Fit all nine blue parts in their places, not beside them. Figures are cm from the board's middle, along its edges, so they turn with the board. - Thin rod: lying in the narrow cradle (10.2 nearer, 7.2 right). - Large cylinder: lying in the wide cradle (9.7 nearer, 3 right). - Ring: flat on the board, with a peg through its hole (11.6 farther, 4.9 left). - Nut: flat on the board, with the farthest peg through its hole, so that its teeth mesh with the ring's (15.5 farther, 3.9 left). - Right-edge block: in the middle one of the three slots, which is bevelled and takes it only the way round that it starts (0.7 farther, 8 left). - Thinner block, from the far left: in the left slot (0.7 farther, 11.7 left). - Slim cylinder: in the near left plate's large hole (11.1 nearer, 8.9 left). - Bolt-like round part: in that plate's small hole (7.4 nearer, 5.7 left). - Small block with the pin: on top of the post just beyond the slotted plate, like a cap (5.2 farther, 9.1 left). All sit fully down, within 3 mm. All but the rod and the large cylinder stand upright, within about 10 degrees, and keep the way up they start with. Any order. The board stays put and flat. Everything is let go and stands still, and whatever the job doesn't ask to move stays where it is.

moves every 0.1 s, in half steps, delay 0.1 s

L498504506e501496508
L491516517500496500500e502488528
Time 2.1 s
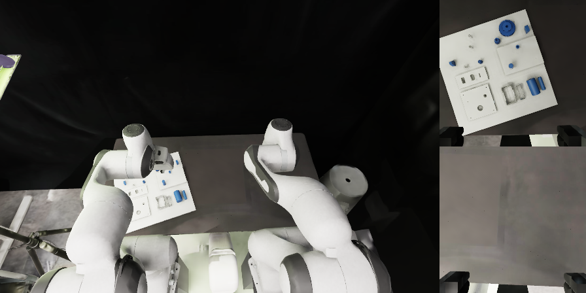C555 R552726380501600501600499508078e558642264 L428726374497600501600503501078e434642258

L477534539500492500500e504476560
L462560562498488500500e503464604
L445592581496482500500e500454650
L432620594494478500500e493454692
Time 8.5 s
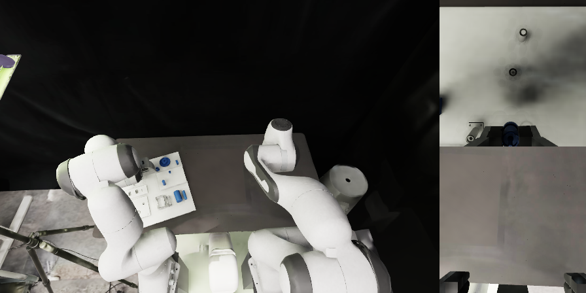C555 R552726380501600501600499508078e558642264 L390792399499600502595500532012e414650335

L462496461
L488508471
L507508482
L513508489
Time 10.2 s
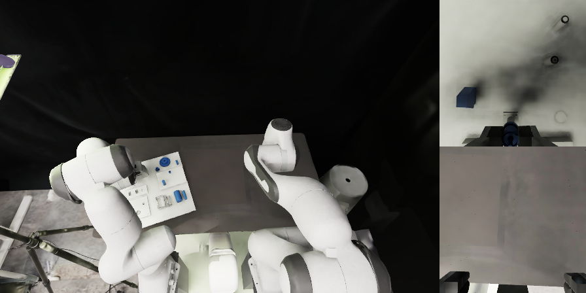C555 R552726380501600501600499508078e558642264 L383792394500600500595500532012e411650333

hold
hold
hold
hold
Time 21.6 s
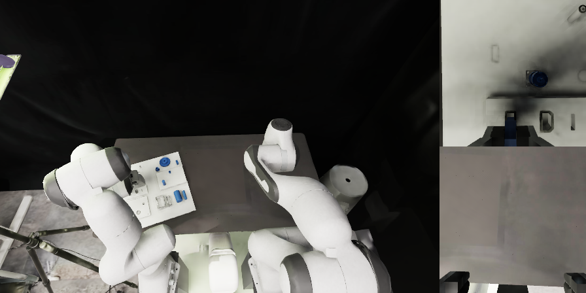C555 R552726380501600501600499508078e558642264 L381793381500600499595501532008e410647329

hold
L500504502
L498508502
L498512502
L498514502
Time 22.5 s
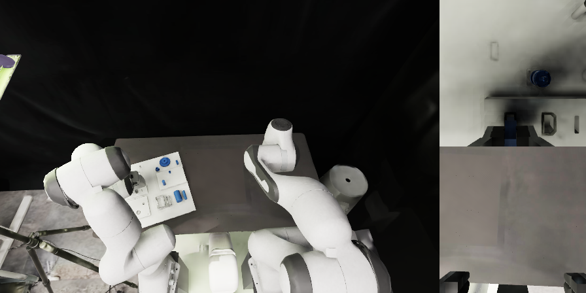C555 R552726380501600501600499508078e558642264 L381795380500600500595501532008e409648330

L498510504
L498510504
L498510504
L498510504
L498508504
L498508504
L498508502
L498508502
L498508502
L500508500
L500500500
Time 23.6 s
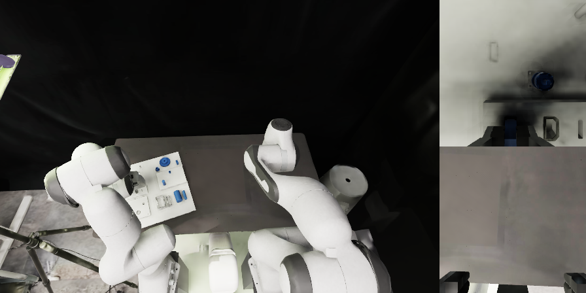C555 R552726380501600501600499508078e558642264 L381796381500600499595500532008e409649331

L500492500
L500490500
L500490500
L500490500502500502514
L500490500502500502512
L500490500502500502509
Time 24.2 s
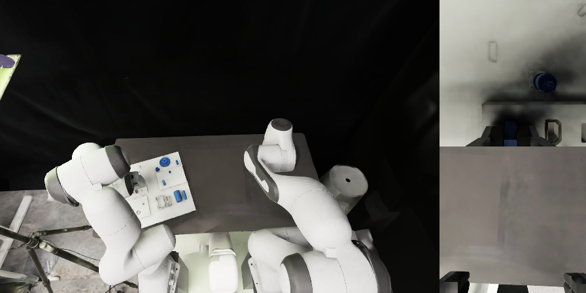C555 R552726380501600501600499508078e558642264 L381797381500600499595501532016e408649332

L500492498
L500492496
L500492496
L502494496
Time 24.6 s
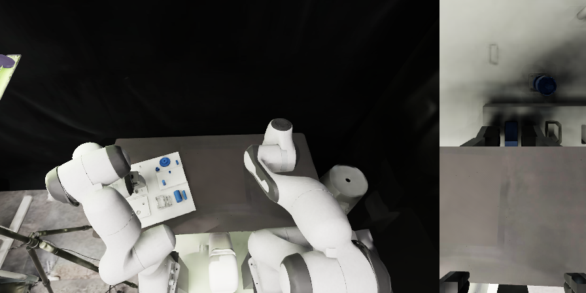C555 R552726380501600501600499508078e558642264 L381796381499600500595501532017e408649332

L504494494
L504486494
L502476496
L508458503
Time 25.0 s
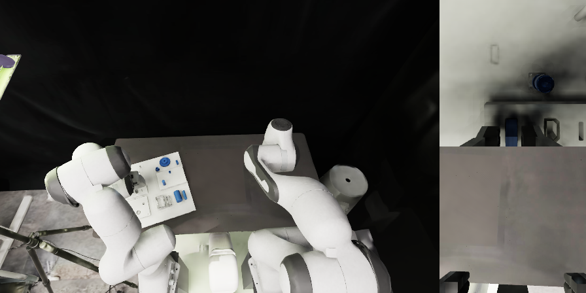C555 R552726380501600501600499508078e558642264 L381795381499600500595501532017e409648331

L514442507
L542450525
L567464545496496498500
L606482571496496498500
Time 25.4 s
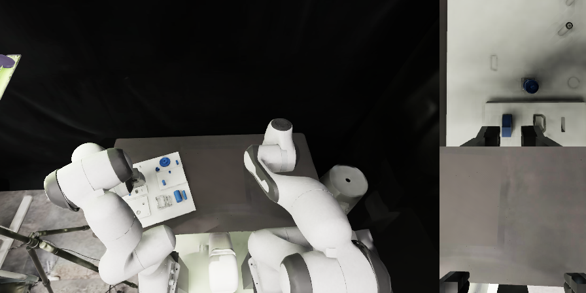C555 R552726380501600501600499508078e558642264 L383789384498600502595501532017e413645327

L630496593494496496500
L643504608494496496511
L643508618494494498511
L638514623494494498506
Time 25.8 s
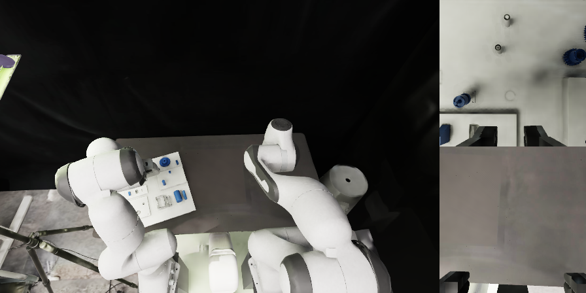C555 R552726380501600501600499508078e558642264 L402786396499600503594500533025e420645329

L636520625492494499500
L634524625492494499500
L632528627492494499500
L615534616492494499500
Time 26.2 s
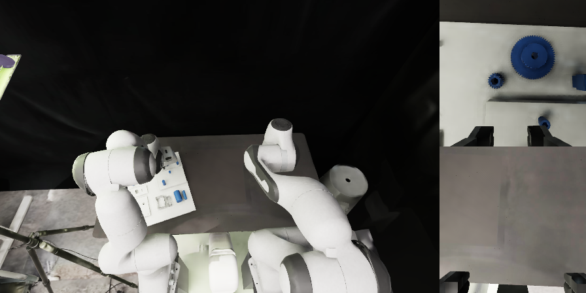C555 R552726380501600501600499508078e558642264 L424784412499600503593499536028e427647335

L599540605492494501500
L563546576492496501500
L536550555494496502500
L512544535494498502500
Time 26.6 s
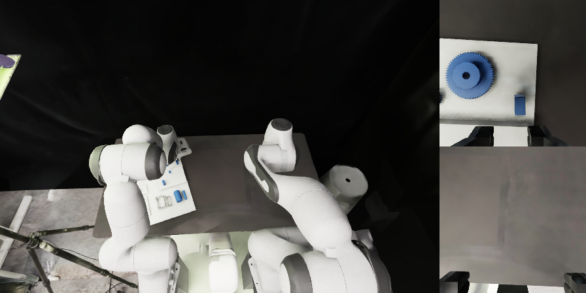C555 R552726380501600501600499508078e558642264 L440786425500600503593499537028e433653342

L499534522494498502500
L495524518
L493518514
L493516514
